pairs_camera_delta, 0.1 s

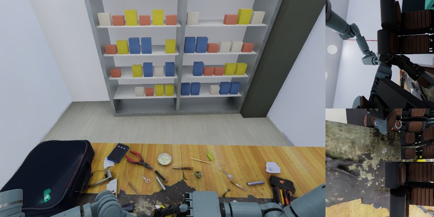R 108 441 580, 6 78 63, 88 26 -40, 29, tips -73 -77 105, -74 -112 112, -53 -126 111, -14 -81 61, 5 -92 52. L 99 396 520, 78 -55 -29, 58 81 2, 147, tips -81 46 121, -117 209 88, -93 223 82, -12 82 61, 8 92 53. Base. Camera 722, 0 -79 -61

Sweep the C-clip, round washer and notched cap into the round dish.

R: position x=+10 y=-18 z=-3 grip=+3 thumb thumb_x=+0 thumb_y=-1 thumb_z=-1 index index_x=+0 index_y=-1 index_z=+0 middle middle_x=+0 middle_y=+0 middle_z=+0 ring ring_x=+0 ring_y=+0 ring_z=+0 little little_x=+0 little_y=+0 little_z=+0 | L: position x=+0 y=+1 z=-2 rotation rx=+0.1 ry=-0.2 rz=-0.3 grip=-1 thumb thumb_x=+2 thumb_y=-1 thumb_z=+0 index index_x=+0 index_y=+0 index_z=+0 middle middle_x=+0 middle_y=+0 middle_z=+0 ring ring_x=+0 ring_y=+0 ring_z=+0 little little_x=+0 little_y=+0 little_z=-1 | base forward=+0 left=+0 turn_left=+0.0
